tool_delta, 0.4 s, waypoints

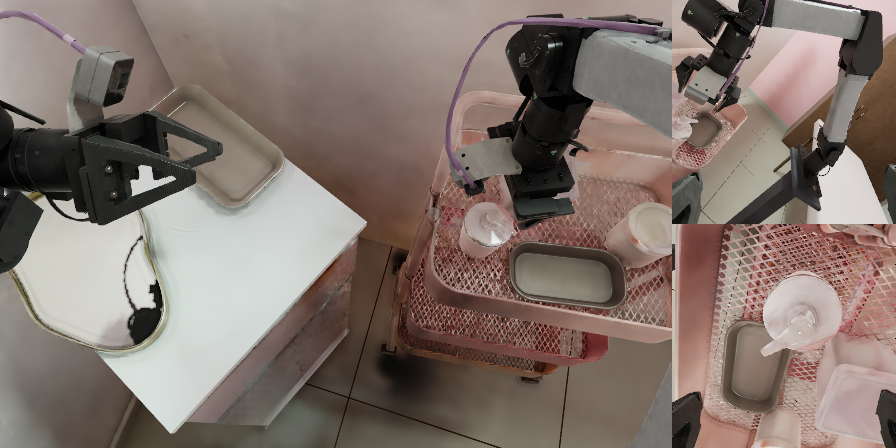R 243 579 294, 6 99 -10, -10 11 99, 89. L -129 369 221, 100 0 -1, 0 -70 -72, 89. Camera 607, 0 92 40, 100 1 0

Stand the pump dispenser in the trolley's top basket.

R501520473486500500501 L500500500500500499500
